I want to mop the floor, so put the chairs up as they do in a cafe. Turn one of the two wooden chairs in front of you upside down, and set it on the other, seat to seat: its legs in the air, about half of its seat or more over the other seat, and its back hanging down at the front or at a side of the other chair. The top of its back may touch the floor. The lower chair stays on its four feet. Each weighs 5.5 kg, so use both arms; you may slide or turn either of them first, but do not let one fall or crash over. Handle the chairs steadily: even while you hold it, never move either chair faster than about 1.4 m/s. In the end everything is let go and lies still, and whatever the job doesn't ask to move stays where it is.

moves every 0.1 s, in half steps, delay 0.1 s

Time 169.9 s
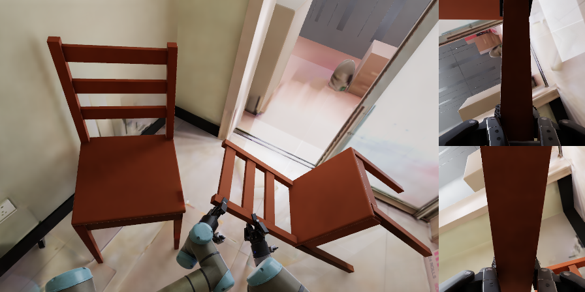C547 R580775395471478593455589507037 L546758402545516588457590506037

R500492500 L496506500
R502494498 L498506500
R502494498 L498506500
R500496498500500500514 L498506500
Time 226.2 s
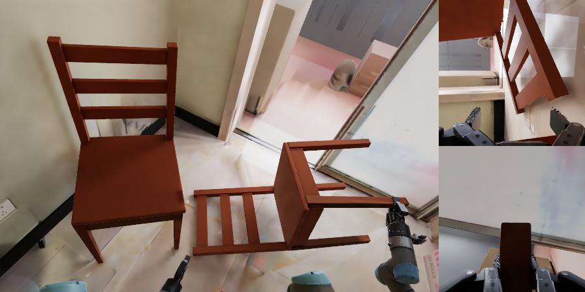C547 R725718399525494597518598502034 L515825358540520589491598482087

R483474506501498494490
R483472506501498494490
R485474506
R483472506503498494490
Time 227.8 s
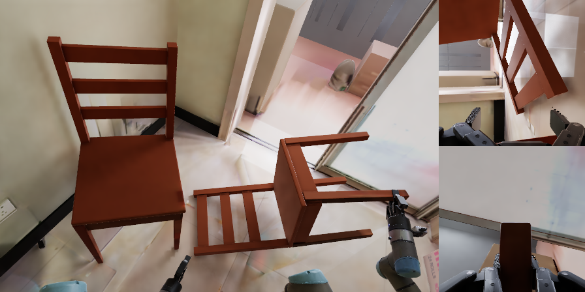C547 R720710403522492597523597502034 L515825358540520589491598482087

R483476504
R481474504
R481474504503500494490
R483476506503500494490
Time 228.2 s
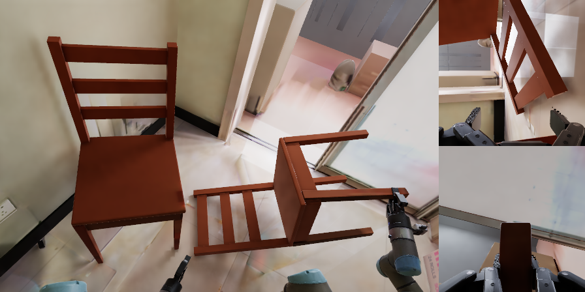C547 R719708403522492597523597502034 L515825358540520589491598482087

R483474506503498494490
R483474506
R483476506
R487480505500500496490
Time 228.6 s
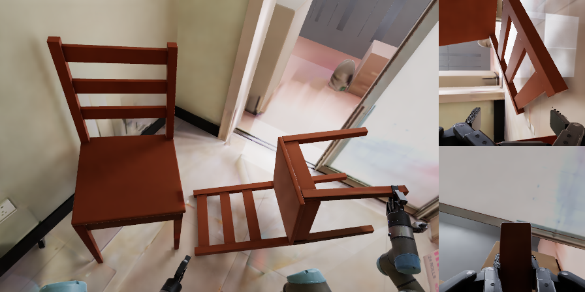C547 R718705404521491597525597503034 L515825358540520589491598482087

R485478504
R486478502501498494490
R488482501
R490484501
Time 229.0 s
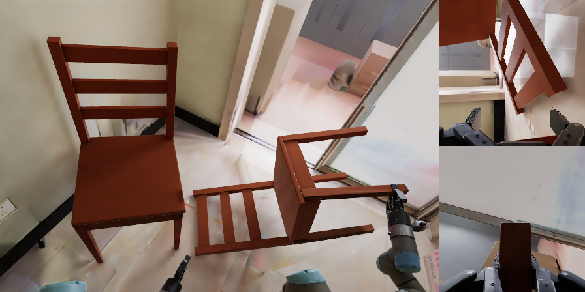C547 R717704405520491597526597503034 L515825358540520589491598482087

R494490499
R494490499
R494490499
R494490499
R494490499
R494490499
R494490499
R494490499
R494490499
R494490499
R494488501
R492486501
R490484501
R488482501
R484478502503500494490
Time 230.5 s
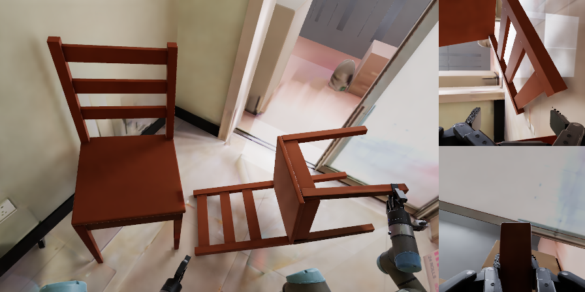C547 R716703405520491598526597503034 L515825358540520589491598482087

R482474502503500494490
R479474504503500494490
R479474504
R479474504501498494490
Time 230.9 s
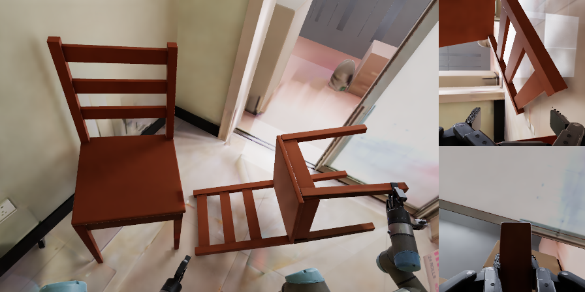C547 R715701406521490597527596504034 L515825358540520589491598482087

R479474504501498494490
R479474504501498494490
R482474502
R480474502503498494490
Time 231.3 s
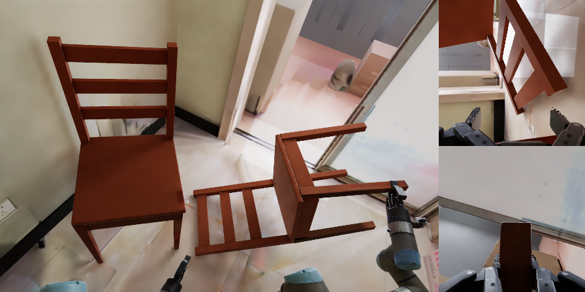C547 R713699406520490597528596504034 L515825358540520589491598482087

R480472502503498494490
R477472504503498494490
R481476504
R479474504503498494490
